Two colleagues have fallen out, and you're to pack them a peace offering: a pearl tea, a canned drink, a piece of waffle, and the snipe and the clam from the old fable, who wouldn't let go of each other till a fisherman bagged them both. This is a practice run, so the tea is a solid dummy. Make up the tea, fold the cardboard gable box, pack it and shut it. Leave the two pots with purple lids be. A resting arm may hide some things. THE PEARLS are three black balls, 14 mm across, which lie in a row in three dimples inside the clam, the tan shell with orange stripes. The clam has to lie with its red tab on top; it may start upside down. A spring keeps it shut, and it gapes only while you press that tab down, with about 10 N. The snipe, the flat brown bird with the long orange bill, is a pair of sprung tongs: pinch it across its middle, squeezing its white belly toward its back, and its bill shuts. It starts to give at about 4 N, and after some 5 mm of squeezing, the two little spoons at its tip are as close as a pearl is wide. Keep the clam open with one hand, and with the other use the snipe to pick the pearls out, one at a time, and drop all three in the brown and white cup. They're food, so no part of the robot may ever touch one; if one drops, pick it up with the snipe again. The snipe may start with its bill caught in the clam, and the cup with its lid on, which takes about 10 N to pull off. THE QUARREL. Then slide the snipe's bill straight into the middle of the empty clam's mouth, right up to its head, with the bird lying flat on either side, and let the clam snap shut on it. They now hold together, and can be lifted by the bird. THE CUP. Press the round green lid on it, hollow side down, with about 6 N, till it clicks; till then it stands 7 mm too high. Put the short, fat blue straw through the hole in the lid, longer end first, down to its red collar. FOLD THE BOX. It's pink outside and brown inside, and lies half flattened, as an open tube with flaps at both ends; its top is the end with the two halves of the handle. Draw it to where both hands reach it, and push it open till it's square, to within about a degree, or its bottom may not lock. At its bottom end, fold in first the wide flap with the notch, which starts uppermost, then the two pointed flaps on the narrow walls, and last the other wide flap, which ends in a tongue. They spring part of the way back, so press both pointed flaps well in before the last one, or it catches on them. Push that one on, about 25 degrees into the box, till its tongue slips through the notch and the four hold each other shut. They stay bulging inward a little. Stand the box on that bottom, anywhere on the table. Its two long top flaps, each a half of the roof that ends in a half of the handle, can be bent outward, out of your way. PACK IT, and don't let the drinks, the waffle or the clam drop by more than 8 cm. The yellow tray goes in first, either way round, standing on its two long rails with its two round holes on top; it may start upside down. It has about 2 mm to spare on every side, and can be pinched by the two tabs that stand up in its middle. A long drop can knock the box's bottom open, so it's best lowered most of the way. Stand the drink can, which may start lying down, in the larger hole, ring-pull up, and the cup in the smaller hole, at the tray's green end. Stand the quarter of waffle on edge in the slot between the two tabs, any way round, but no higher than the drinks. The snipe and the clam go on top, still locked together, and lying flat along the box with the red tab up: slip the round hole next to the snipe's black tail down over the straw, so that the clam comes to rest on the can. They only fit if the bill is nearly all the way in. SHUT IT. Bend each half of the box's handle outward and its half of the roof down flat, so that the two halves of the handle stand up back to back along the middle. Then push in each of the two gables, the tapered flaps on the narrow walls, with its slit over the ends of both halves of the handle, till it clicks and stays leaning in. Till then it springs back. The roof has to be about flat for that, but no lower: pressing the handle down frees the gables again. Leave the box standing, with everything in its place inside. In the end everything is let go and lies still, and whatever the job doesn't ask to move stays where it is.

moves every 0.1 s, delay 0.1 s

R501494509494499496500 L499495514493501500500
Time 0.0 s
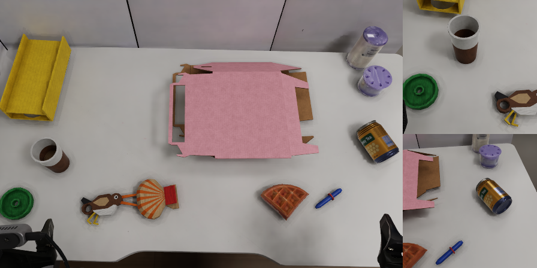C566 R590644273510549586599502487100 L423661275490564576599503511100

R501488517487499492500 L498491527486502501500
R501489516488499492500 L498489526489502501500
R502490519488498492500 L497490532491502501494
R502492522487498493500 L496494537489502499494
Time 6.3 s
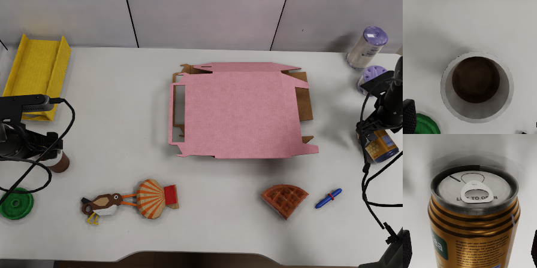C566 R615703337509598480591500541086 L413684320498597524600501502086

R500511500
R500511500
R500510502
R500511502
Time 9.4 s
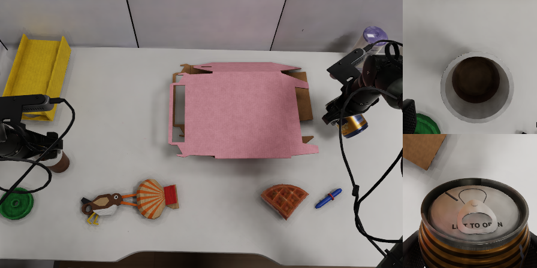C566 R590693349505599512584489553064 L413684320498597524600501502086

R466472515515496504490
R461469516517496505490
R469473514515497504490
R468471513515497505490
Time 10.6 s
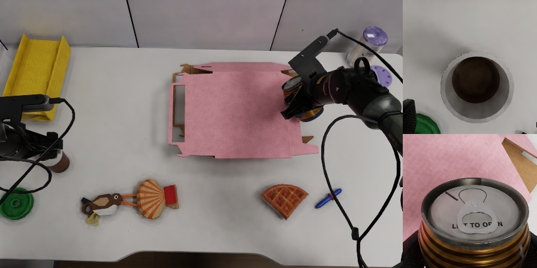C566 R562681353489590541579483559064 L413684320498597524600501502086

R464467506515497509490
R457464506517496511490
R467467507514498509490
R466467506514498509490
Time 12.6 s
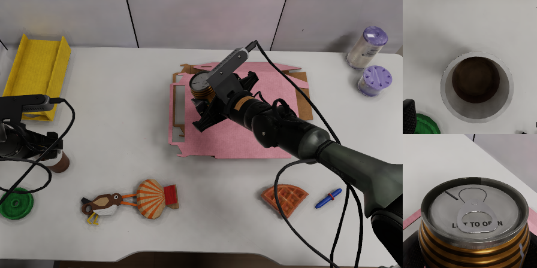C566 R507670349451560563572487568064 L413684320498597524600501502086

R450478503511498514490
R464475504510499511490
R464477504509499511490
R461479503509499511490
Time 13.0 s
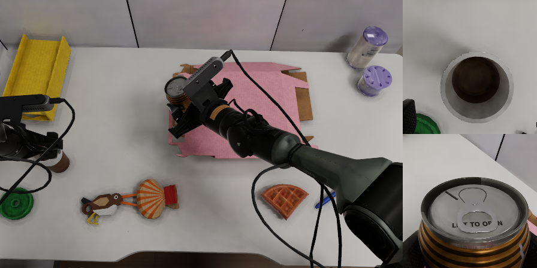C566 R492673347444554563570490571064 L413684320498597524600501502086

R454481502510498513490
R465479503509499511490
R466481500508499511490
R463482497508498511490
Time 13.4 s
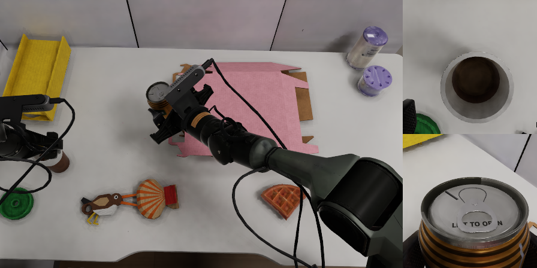C566 R481677346440549563569493572064 L413684320498597524600501502086

R457485494508498512490
R467481496507499511490
R468482494507499511490
R466483493508500512490
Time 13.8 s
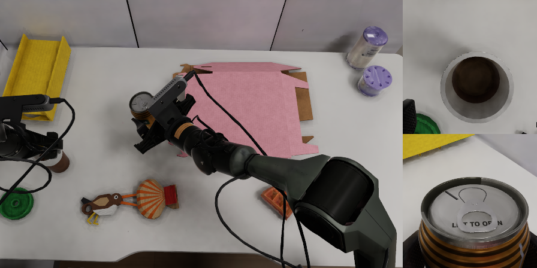C566 R472682342436546561567494574064 L413684320498597524600501502086

R461486490508499514490
R469482493507499512490
R470483491507499511490
R468483489508499512490
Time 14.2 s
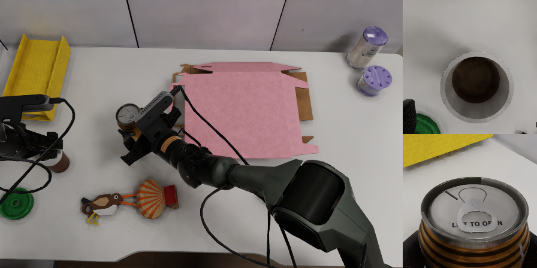C566 R463688338433542561566497575064 L413684320498597524600501502086

R463485485508499513490
R471481489507499511490
R472483487507499511490
R471484486507500512490
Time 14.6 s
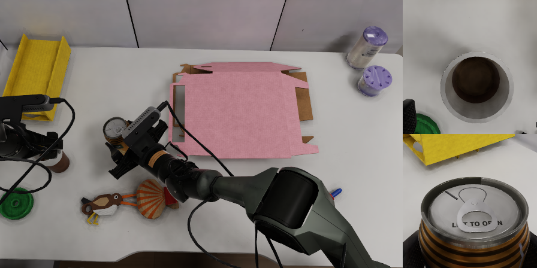C566 R455694332430539559564498577064 L413684320498597524600501502086

R469486483507500513490
R474483486506500512490
R478481488506500512490
R481478491506500512490
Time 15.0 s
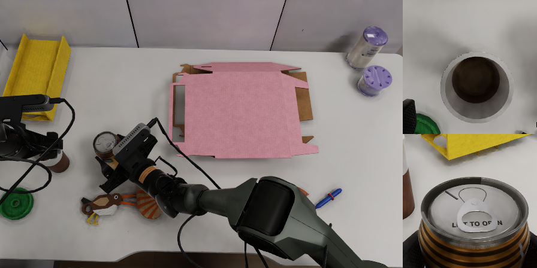C566 R448700325427535559563499578064 L413684320498597524600501502086

R482476493506500512490
R483475493506500511490
R484474494506500510490
R485474496506500510490
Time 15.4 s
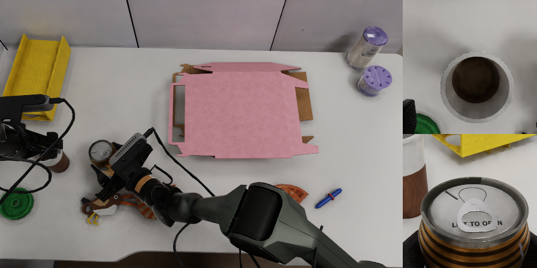C566 R445702322426532559562500579064 L413684320498597524600501502086

R486475497505501509490
R487476497505501509490
R488478496505500508490
R488479496505500508490
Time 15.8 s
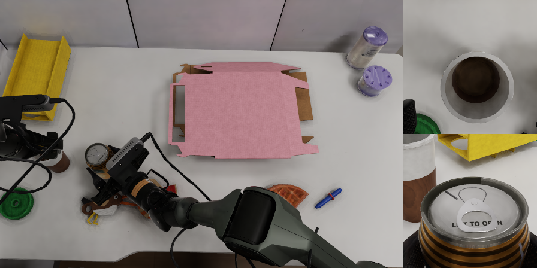C566 R443702320425529559562501578064 L413684320498597524600501502086

R490479497504500507490
R491479498504500506490
R492479500503500506490
R493478500503500506490
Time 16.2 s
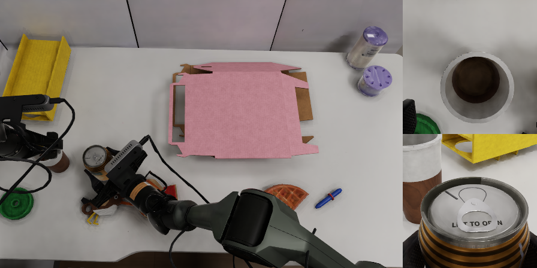C566 R442703319424528559562501579064 L413684320498597524600501502086

R493478500503500506490
R493479500503500506490
R493479500504500506490
R493479500504500506490
R493479500504500506490
R493479500503500505490
R493478501503500505490
R493479501503500505490
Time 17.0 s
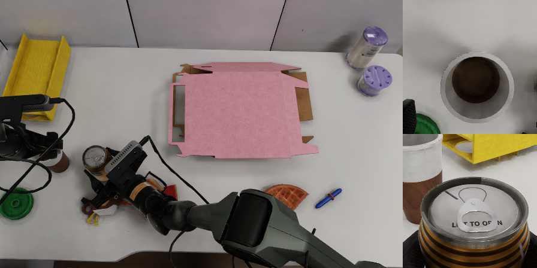C566 R442703319424527559562501579064 L413684320498597524600501502086

R494480502503500505490
R494480502503500505490
R494480502503500505490
R500500500500500500490
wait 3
R500500500 L500514503
R500501500 L500529507
R500502500 L500531507
R500502500500500500523 L501529504
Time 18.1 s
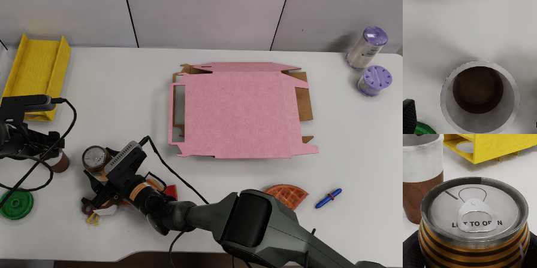C566 R442703319424527559562501579064 L412689322498597525600501503086

R500502500500500500523 L502525503
R505499495500500500515 L502517501
R511499491 L503510499
R514498489 L503505497
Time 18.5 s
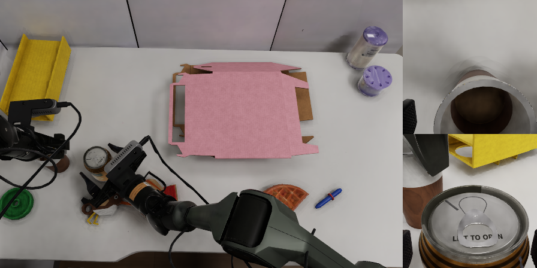C566 R442702319424526560562501578085 L412695324498597525600501504086

R513497489 L503504497
R510497490 L503504496
R509499491 L503504496
R509500492 L503503496
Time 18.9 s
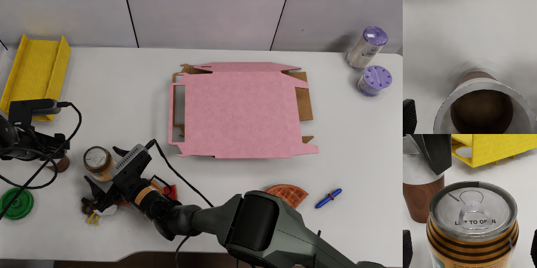C566 R445700316424525560562501578085 L412696324498597525600501504086

R509500492 L503503496
R509500492 L503503496
R507500494 L503503496
R506502496 L503503496
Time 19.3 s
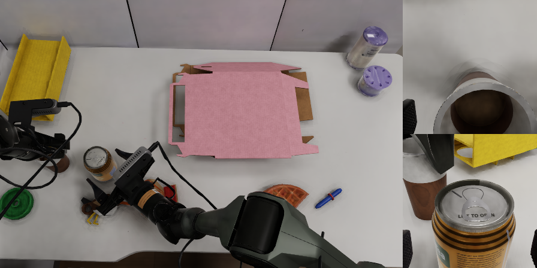C566 R447698314424525560562501578085 L412696324498597525600501504086

R505503497 L503503496
R504504497 L502502497
R503504498 L501501498
R503503498
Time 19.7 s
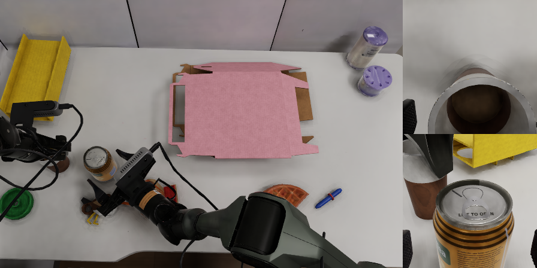C566 R448698314424525560562501578085 L412696323498597524600501503086

R503503497
R503504497
R503504498
R503504498
R503504498
R503504498
R503504498
R503504498
R502503498
R501502499
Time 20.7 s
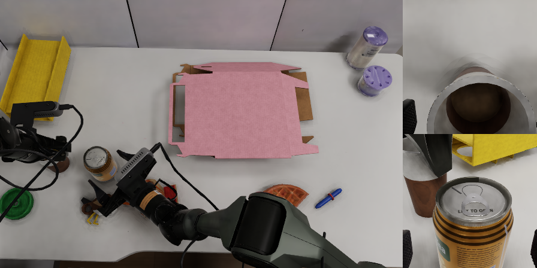C566 R448699314424526560562501578085 L413697323498597524600501503086

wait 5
R500502499
R500502499
R500502499
hold
hold
hold
R501502500500499499500
hold
hold
hold
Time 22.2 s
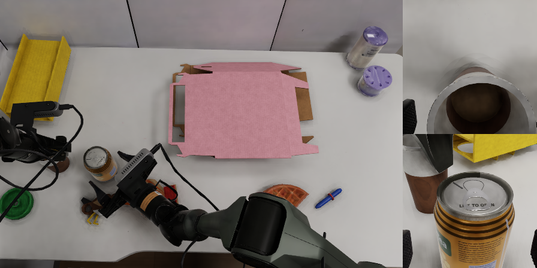C566 R449699313424527559562501579085 L413697323498597524600501503086

hold
hold
hold
hold
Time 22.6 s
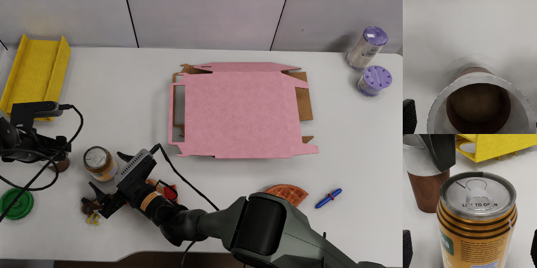C566 R448699313424527559561501579085 L413697323498597524600501503086

R505485491498496496489
R510470482496492492489
R508474480495489487490
R503487483495487483495
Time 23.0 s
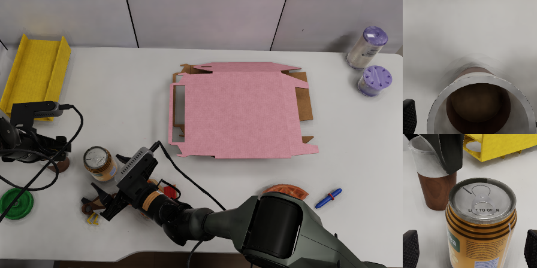C566 R450693310422533554557501582074 L413697323498597524600501503086

R502505486496486480495
R504514488496486478500
R504514489496486479500
R504512490496486479500
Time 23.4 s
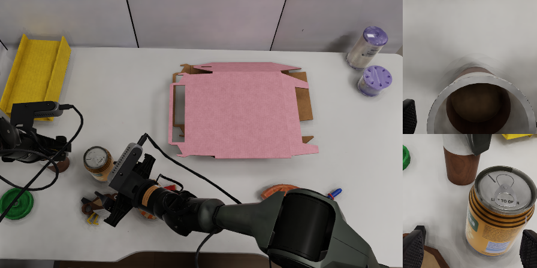C566 R452694305424552539544496590069 L413697323498597524600501503086

R506512491497487479500
R508512492497487479500
R511512493497487479500
R512512493497487479500
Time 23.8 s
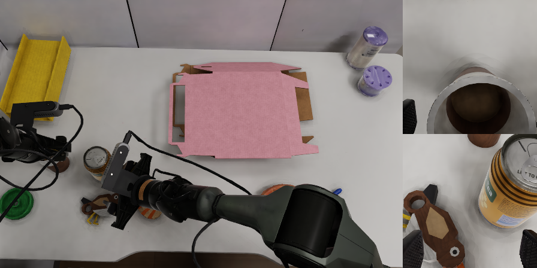C566 R455698302434571526529493595069 L413697323498597524600501503086

R516511494497487479500
R520512495498488478500
R526512497497488477495
R529511498497489477495
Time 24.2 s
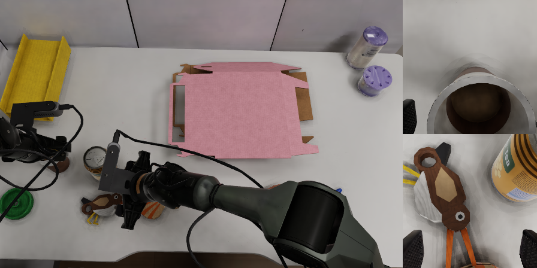C566 R461699300449585515514491599067 L413697323498597524600501503086

R533508499497489476500
R536506500497489476500
R537503501496490477500
R535502502496491479500
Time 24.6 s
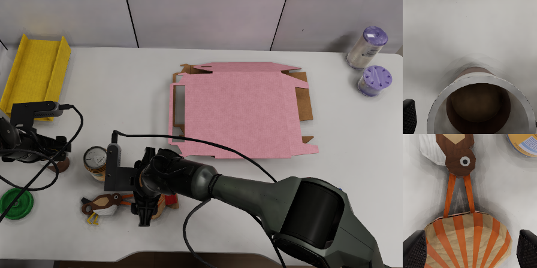C566 R472699301471595507501493600064 L413697323498597524600501503086

R529501501497493483500
R524501501497495486500
R519500501498496489500
R515500500498497491500
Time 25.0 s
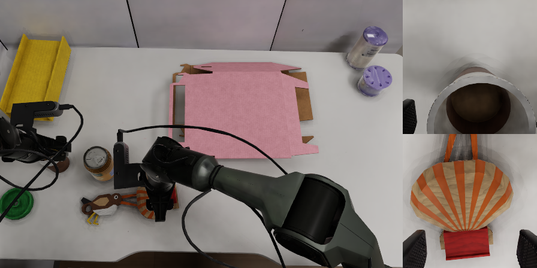C566 R481697302488599503493497600064 L413697323498597524600501503086

R512501500498497492500
R510501500498497493500
R509501500498497494500
R510502500498498494500
